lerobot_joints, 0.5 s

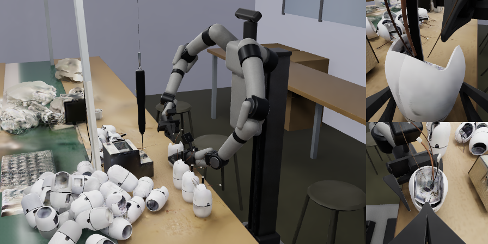R joints -38 57 -76 -102 28 -13 -31, 333 -29 105, 4 87 -49, 100 -5 0, 0. L joints -28 45 -85 -80 32 -41 -7, 333 18 46, 39 -89 -23, -92 -40 0, 81. Camera 930 1692 857, -33 -88 -34, -94 35 0
{"right_j1.pos": -38.4, "right_j2.pos": 57.2, "right_j3.pos": -76.2, "right_j4.pos": -102.1, "right_j5.pos": 27.9, "right_j6.pos": -13.3, "right_j7.pos": -31.0, "right_grip.pos": 0, "left_j1.pos": -28.0, "left_j2.pos": 44.7, "left_j3.pos": -84.7, "left_j4.pos": -80.4, "left_j5.pos": 31.8, "left_j6.pos": -40.9, "left_j7.pos": -7.1, "left_grip.pos": 90}

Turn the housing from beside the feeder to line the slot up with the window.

{"right_j1.pos": -38.0, "right_j2.pos": 56.6, "right_j3.pos": -76.3, "right_j4.pos": -101.6, "right_j5.pos": 27.2, "right_j6.pos": -13.0, "right_j7.pos": -30.0, "right_grip.pos": 0, "left_j1.pos": -29.0, "left_j2.pos": 45.7, "left_j3.pos": -85.5, "left_j4.pos": -82.3, "left_j5.pos": 31.8, "left_j6.pos": -39.9, "left_j7.pos": -5.3, "left_grip.pos": 91}
